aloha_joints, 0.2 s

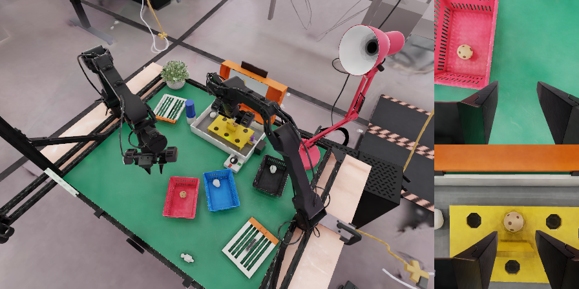R joints -21 133 118 -68 17 69, 218 -30 89, 31 0 -95, -1 -100 0, 37. L joints -18 108 82 -45 10 36, -163 71 118, -28 -25 -93, -58 81 -4, 37. Camera -389 -344 914, 46 31 -83, 55 -83 0
[-0.312, 1.883, 1.423, -0.792, 0.181, 0.621, 0.47, -0.359, 2.327, 2.062, -1.196, 0.300, 1.211, 0.47]

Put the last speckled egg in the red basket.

[-0.312, 1.883, 1.423, -0.792, 0.182, 0.621, 0.48, -0.362, 2.335, 2.051, -1.175, 0.300, 1.213, 0.47]
